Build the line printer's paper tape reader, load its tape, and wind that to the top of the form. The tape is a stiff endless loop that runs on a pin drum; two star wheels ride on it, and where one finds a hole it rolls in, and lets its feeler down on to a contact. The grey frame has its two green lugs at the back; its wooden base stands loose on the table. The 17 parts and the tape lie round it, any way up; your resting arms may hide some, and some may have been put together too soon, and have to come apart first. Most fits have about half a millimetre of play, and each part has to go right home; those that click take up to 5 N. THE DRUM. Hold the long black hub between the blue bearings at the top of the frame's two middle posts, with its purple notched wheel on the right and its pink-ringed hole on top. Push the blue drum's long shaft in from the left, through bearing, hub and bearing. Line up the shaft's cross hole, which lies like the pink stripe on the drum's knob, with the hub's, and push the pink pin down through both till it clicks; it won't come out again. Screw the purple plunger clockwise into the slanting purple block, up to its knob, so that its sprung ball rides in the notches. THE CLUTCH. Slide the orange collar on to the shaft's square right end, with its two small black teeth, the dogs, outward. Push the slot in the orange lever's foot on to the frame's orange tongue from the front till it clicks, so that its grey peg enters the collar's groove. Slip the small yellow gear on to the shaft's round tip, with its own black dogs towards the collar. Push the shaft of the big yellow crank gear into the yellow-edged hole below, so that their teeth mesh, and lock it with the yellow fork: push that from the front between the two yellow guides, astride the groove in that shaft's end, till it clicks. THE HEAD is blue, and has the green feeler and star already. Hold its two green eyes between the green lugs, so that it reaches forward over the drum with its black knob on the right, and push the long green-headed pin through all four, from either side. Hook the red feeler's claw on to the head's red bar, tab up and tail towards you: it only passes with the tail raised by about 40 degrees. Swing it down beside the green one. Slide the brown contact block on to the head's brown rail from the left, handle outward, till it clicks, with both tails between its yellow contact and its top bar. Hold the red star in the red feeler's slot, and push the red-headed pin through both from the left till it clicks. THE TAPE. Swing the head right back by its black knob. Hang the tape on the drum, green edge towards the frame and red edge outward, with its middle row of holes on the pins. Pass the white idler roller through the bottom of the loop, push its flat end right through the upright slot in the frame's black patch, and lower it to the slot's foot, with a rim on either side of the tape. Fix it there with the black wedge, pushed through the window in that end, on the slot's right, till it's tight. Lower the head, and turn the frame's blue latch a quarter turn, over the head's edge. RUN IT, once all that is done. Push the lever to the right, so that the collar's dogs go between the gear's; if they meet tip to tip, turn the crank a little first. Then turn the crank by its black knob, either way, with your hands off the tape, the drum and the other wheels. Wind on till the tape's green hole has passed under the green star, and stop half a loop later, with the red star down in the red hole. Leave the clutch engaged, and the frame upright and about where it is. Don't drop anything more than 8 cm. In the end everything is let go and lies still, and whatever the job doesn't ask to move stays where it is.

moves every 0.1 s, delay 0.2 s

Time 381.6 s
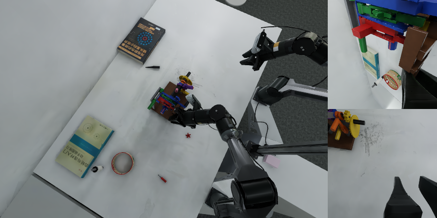C575 R590672352448582523542501591033 L508686285425565506559571462014

L510502514504504497490
L510502515504503497490
L511502516504504497490
L512502517504504498490
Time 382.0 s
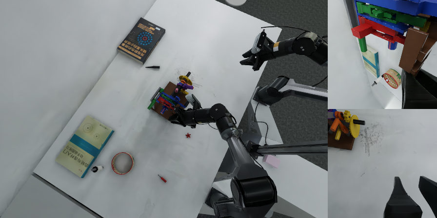C575 R590672352448582523542501591033 L508686285425565506559571462014

L513502518505504498490
L513502518505504497490
L514502519505504497490
L514502519506505497490
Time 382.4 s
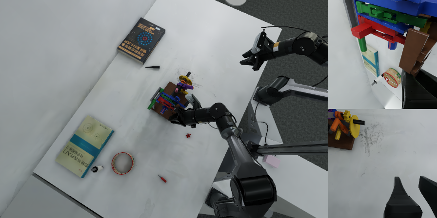C575 R590672352448582523542501591033 L508686285424565504559571462014

L500500500500500500490
hold
L502501502
L502501502
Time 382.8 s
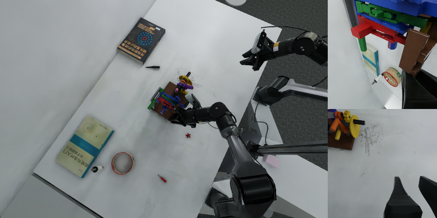C575 R590672352448582523542501591033 L508686285424565504559571462014

L503502503502501498490
L504504505504502497490
L504504506505502496490
L505505507506502496490
L506505508506502495490
L506504509506502495490
L507504510507502495490
L507504511507502496490
